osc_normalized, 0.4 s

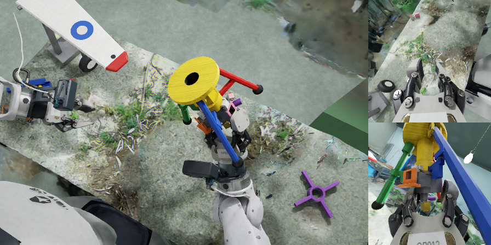R 452 -155 290, 59 54 60, 19 -82 54, 60. L 334 142 153, 42 -74 -53, -90 -43 -11, 29. Camera 176 -213 956, 30 17 -94, 48 -88 0

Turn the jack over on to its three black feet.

[0.085, 0.366, -0.002, 0.330, 0.112, 0.113, 0.69, 0.168, -0.256, 0.367, 0.050, -0.500, 0.000, 0.55]
